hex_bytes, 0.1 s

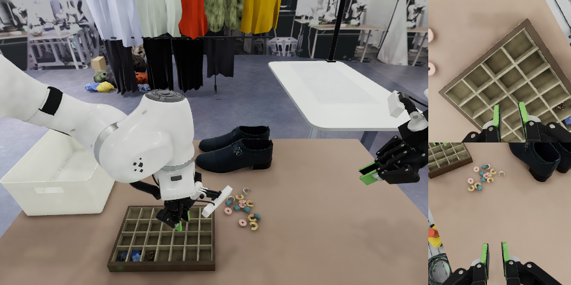R 343 370 405, -53 82 22, 38 0 92, 22. L -85 514 392, 0 100 0, -48 0 -88, 30. Camera 577, 0 57 82, 100 0 0

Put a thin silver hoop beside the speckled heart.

800800800800800800C0A8716B28087F8807834A6C
